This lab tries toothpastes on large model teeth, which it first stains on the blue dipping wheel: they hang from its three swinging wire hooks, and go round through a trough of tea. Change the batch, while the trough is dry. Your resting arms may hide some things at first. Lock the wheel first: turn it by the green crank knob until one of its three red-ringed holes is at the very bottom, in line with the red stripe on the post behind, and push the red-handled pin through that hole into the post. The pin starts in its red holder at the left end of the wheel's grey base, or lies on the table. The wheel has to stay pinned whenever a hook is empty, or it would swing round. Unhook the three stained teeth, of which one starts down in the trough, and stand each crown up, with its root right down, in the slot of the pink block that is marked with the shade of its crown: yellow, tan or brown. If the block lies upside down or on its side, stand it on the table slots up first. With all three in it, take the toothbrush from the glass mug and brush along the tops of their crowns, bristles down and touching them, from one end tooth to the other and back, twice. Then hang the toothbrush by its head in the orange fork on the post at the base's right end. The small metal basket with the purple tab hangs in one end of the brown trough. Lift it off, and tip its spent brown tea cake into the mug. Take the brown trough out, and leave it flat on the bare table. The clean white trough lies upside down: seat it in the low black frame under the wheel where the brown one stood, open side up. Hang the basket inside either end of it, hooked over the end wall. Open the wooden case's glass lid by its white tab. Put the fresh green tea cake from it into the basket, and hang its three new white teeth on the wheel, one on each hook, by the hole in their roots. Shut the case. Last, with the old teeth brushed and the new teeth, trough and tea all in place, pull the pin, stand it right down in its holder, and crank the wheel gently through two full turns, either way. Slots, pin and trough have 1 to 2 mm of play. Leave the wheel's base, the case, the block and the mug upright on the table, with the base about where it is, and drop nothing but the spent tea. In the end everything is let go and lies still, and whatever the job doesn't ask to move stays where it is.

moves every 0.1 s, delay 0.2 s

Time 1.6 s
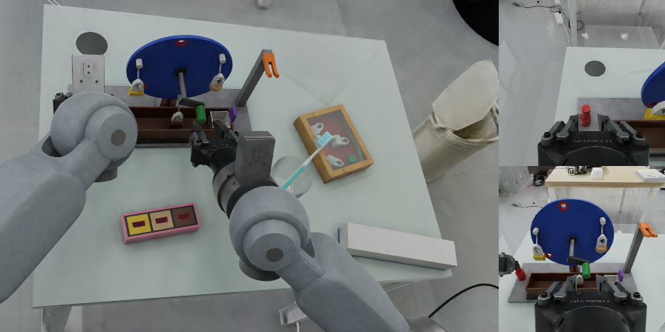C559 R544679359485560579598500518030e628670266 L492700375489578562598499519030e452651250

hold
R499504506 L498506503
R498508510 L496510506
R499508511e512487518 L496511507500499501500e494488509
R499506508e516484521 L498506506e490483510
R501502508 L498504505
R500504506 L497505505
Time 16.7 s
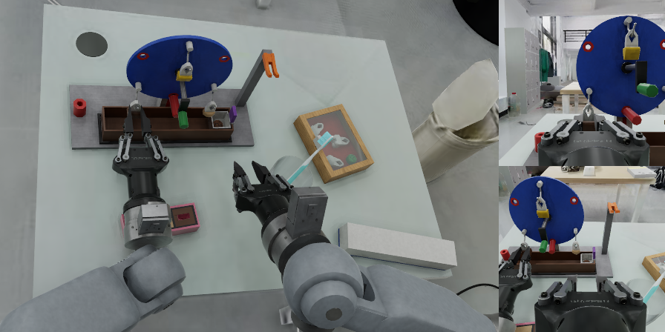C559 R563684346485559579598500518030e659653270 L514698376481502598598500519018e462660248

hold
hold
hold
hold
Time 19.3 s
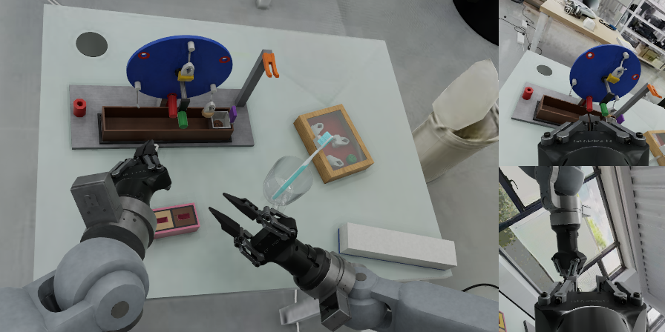C559 R547667319411470533543421545030e679637264 L523681349519551584586451511004e435643227

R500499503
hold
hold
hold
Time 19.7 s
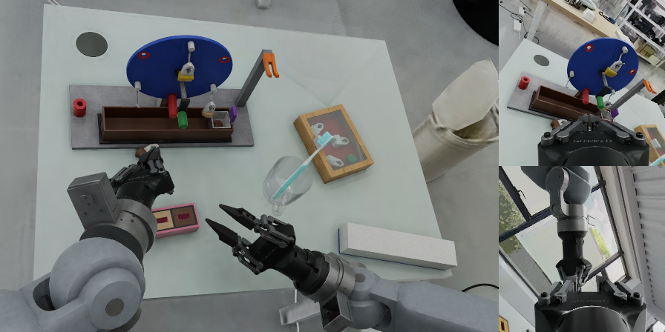C559 R546666317409469529541420543030e678637265 L524680347522552583584447511005e434642226

L499507502503506503528
L497513504505511505528
L490526507507516510520
L491531510509520512506
L487537511509521513500
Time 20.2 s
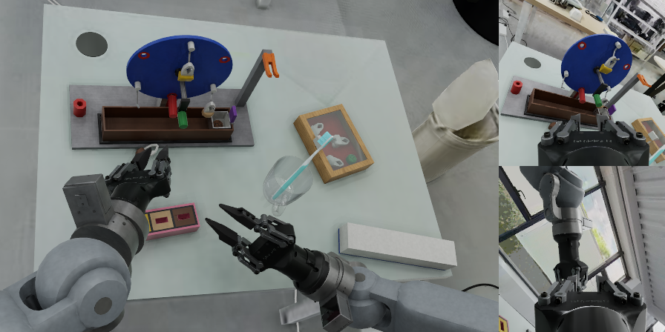C559 R546666317409469529541420543030e678637265 L525682348530547583587451497029e432640225

L486536513510522514500
L485537513511522514500
L485536514511522514500
L485535513510521514500
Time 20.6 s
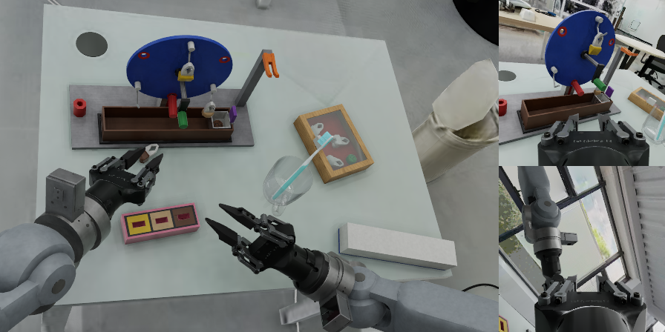C559 R546666317409469529541420543030e678637265 L524694351549541577587471460032e430636225

L485532514509520513500e510509518
L487526512507515510500e510509515
L488519511506510507500
L492510506503505504500
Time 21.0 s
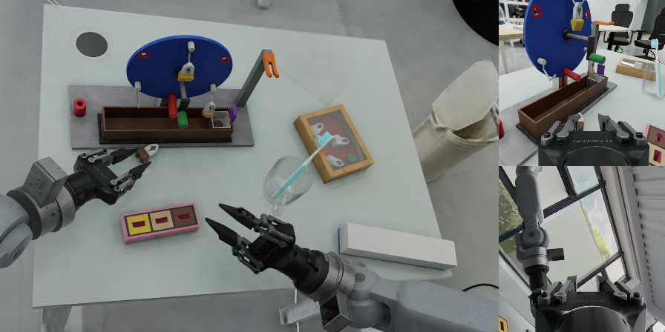C559 R546666317409469529541420543030e678637265 L521707354564541565573494432032e432637231

L495506502
hold
hold
hold
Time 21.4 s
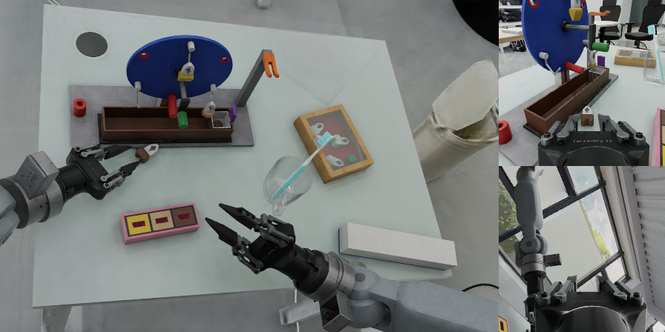C559 R546666317409469529541420543030e678637265 L519711356566542562568500427032e434639235

L503506503
L506511505
L505509504
L503508504
L502507505
L504507504
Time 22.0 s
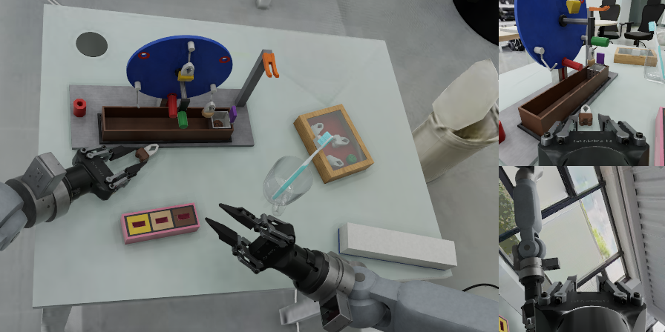C559 R546666317409469529541420543030e678637265 L521714358566542562568500427032e436641236

L501505502
L501504502
L502505503
L504506503
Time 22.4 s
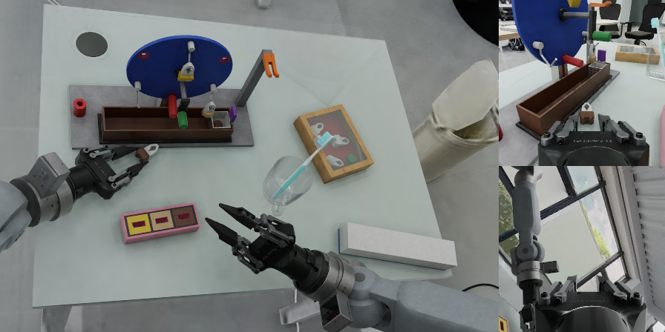C559 R546666317409469529541420543030e678637265 L522716359566542562568500427032e438642238

L503506503
L500503502
hold
L499500501500500500478
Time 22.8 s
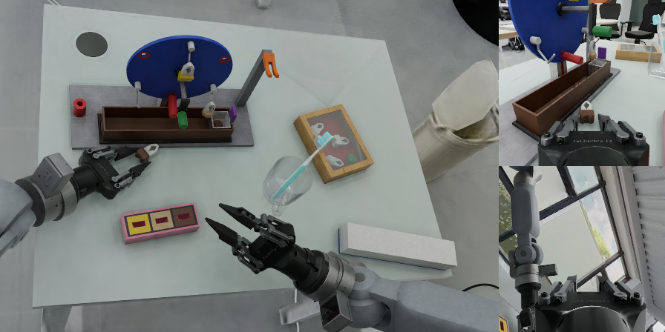C559 R546666317409469529541420543030e678637265 L523718360566542562568500427032e439643239

L500500500500500500478
L500500500500500500484
L500500500500500500488
L500500500500500500488
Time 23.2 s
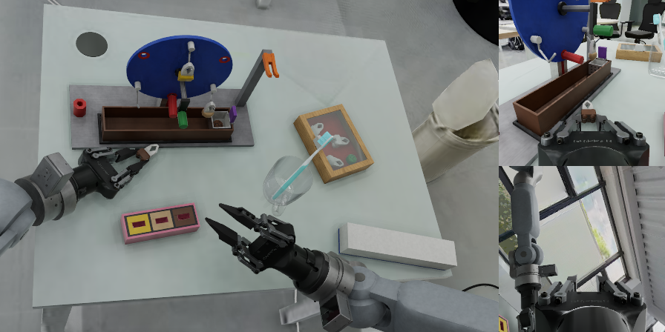C559 R546666317409469529541420543030e678637265 L523718360566542562568500427024e439643239

L500500500500500500488
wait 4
R503500506494503500500 L500487500
R506499512487505499500 L500474500
R509497515480506499500 L502468499502504503490
R511496519476507500500 L505469497504507508490
R511495520474508500500 L508478491506514516490
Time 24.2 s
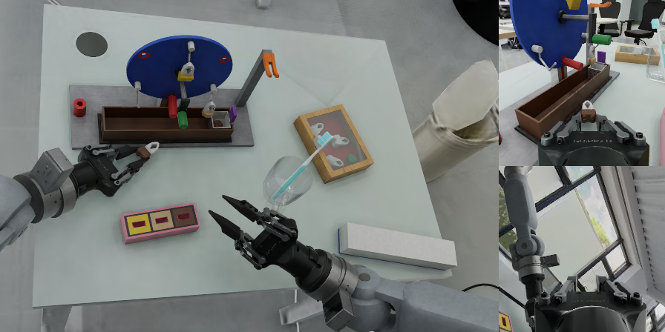C559 R548667322411474538543426551030e680635264 L523713359566543561568500426024e437640239

R511495520473508500500 L513485485506519522490
R510494519473508500500 L513486485507520524490
R510493520474508500500 L514485485507521523490
R511491521474508500500 L513487484507521524490
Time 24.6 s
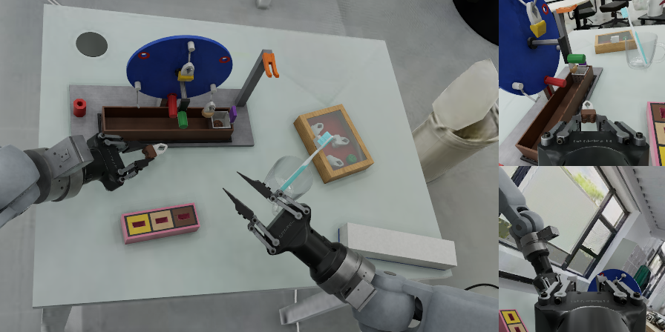C559 R554668333418497557552454572030e686626261 L526706355564559549544525414024e433631243

R511491523474508500500 L513487486507521524490e503485518
R510491522475508500500e506488496 L515487484507522524490e506487521
R510490521476508500500e504492498 L515488484507521524490
R508491517482506500500 L514491484507521524490
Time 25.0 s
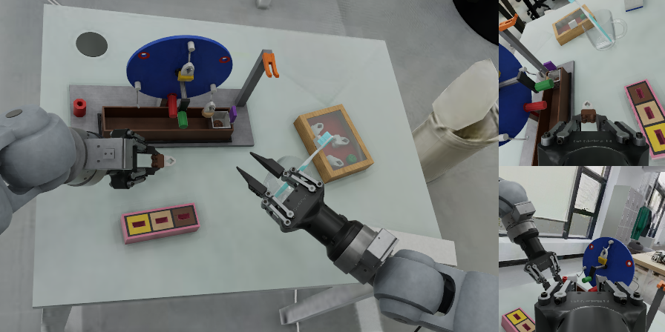C559 R558668342425519563560481577030e689620260 L528703349554575539509541409024e433625250

R505491513488504500500 L516494483507522524490
R503496506494502500500 L514497484507522524490
R500496502 L514499484507521524490
L513502484507521525490
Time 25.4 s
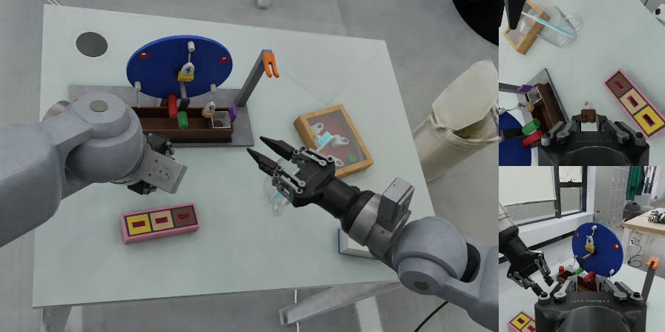C559 R562666348430535563567499575030e690617261 L532701343535588533466545417024e438618260

L513504483506522525490
L512504483506521525490
L511504484506521525490e534488531
L513504483506521524490e538487530
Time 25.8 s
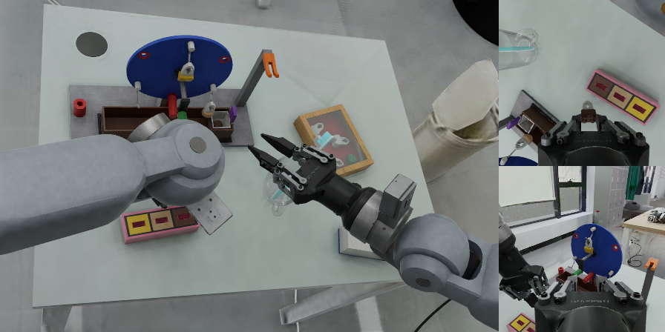C559 R562666348430535563567500574030e690617261 L535702337511593535429532437024e448610274

L512504484506521523490
L509503488505516519490
L506503491504512514490
L502502496502506507490e517485510
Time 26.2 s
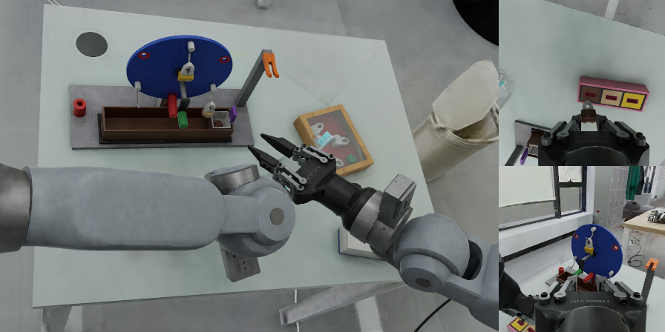C559 R562666348430535562567500575030e690617261 L539703332491590542408508463024e462605286

L500501498e507488505
L499499501
hold
hold
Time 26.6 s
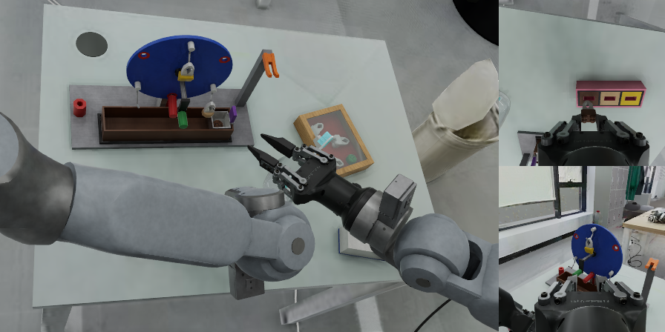C559 R562666348430535562567500575030e690617261 L540704330486588546405500470024e469601290

hold
L500502498501500501490
L499505497502500503490
L500506496502500503490
L500507497e510494504
L500507499e507493503
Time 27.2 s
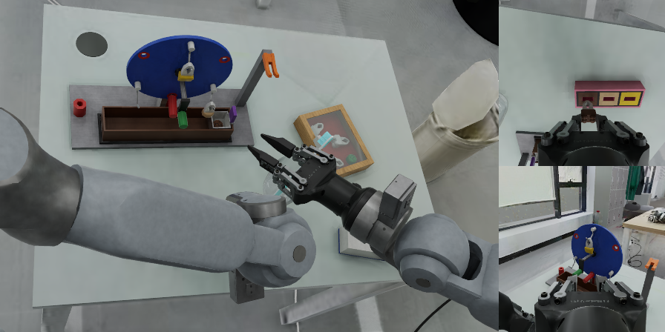C559 R562666348430535562567500575030e690617261 L539704330484587547405499470024e471601290

L499503502
L498502502
L498503502
L498503503
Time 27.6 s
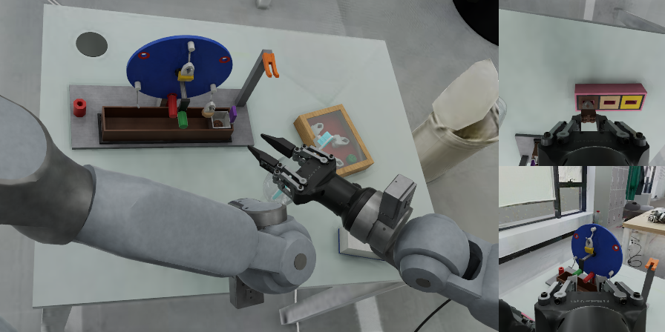C559 R562666348430535562567500575030e690617261 L540706330484586548405499470024e473599291

L499505501
L500507499
L500506498e504498502
L500505499e504498502
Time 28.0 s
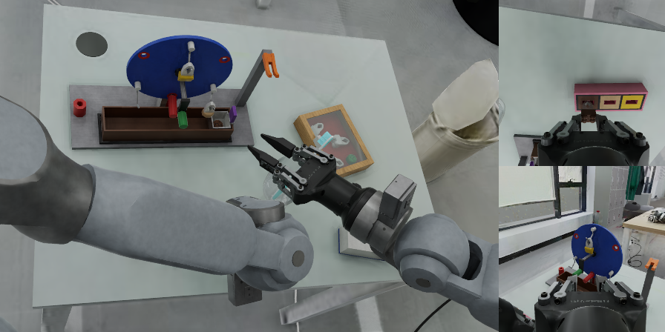C559 R562666348430535562567500575030e690617261 L539708330483586548405498470024e473600291

L500506500
L500505500
L500505500
L500506500
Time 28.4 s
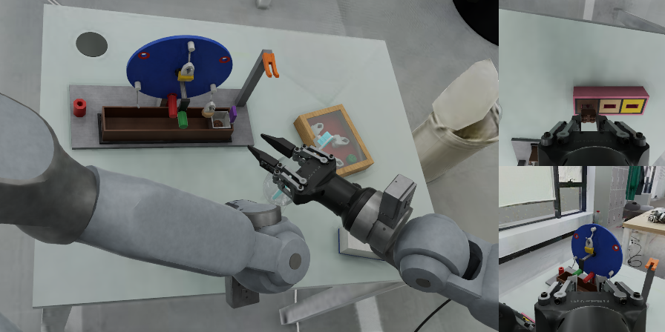C559 R562666348430535562567500575030e690617261 L539710330483586548405498470024e474600292

L500505500
L501504500
L501505500
L501504500
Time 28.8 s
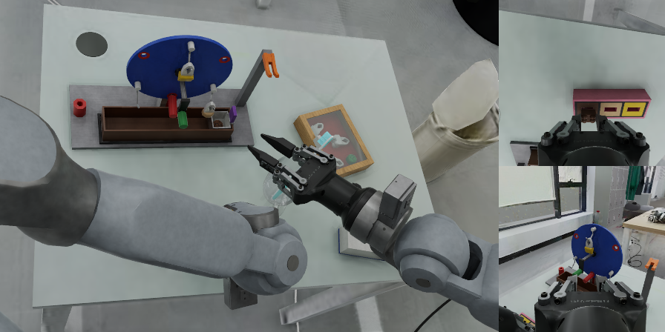C559 R562666348430535562567500575030e690617261 L539712330483586548405498470024e475601292

L500502500
hold
hold
L500501499500500500514
L500501499500500500511
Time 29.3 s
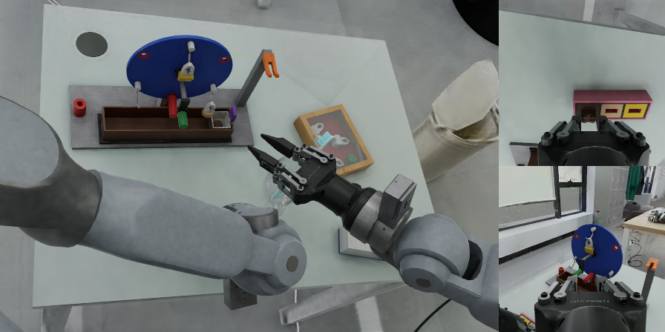C559 R562666348430535562567500575030e690617261 L539712330483586548405498470024e475601292

L500501499500500500508
hold
hold
hold
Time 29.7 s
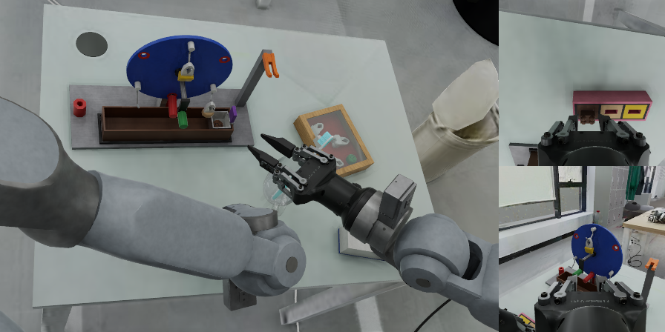C559 R562666348430535562567500575030e690617261 L539713330483586548405498470033e475601292

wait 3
L500489503
L499478506
L497467516503501500500
L495465522505501501500
L493463530509502502500
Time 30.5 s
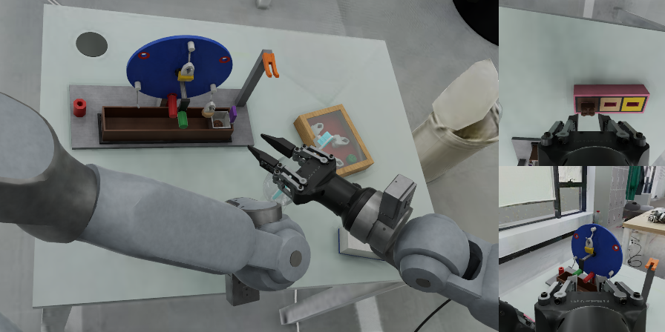C559 R562666348430535562567500575030e690617261 L539706333483586549404498470033e474597292

L493461537512503502500
L491461538512503503500
L490462538512503503500
L490462539513503502500
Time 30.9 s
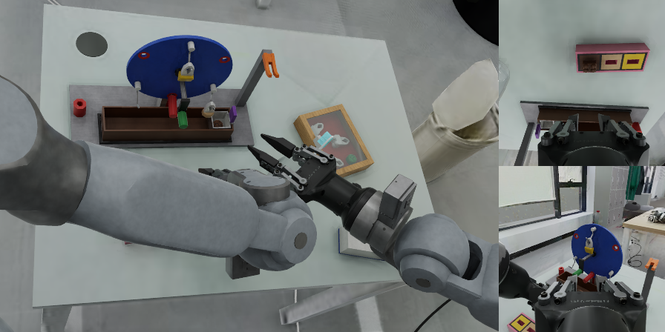C559 R562666348430535562567500575030e690617261 L536692345483578560404499473033e472590291

L489462539513502503500
L490463537512502503500
L490464537512503502500
L491472528509502502500
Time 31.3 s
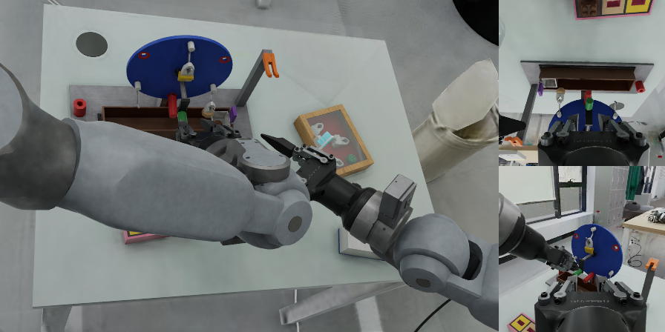C559 R562666348430535562567500575030e690617261 L533675362483564575402500478033e470582289

L492479521506501502500
L497489511503500501500
L498496504
hold
